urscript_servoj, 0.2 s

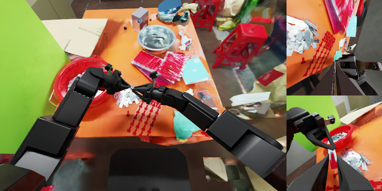R joints -21 17 49 -77 -53 27 13, 515 70 174, 33 93 -15, 81 -37 -46, 20. L joints 17 -22 -23 98 79 37 -67, 530 103 183, 20 -73 -65, 18 -63 76, 2. Torso joints 62. Base. Camera 217 26 642, 49 1 -87, 0 -100 -1
servoj([-0.3689, 0.2947, 0.8518, -1.3389, -0.9239, 0.4746, 0.2207]) # right
rq_move(204) # right
servoj([0.2989, -0.3795, -0.3962, 1.7018, 1.3747, 0.6496, -1.1707]) # left
rq_move(251) # left
set_torso([0.062])
set_base([0.000, 0.000, 0.0000])

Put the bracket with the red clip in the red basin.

servoj([-0.3689, 0.2947, 0.8518, -1.3389, -0.9239, 0.4765, 0.2187]) # right
rq_move(209) # right
servoj([0.2989, -0.3779, -0.3943, 1.6974, 1.3816, 0.6363, -1.1784]) # left
rq_move(255) # left
set_base([0.000, 0.000, -0.0004])
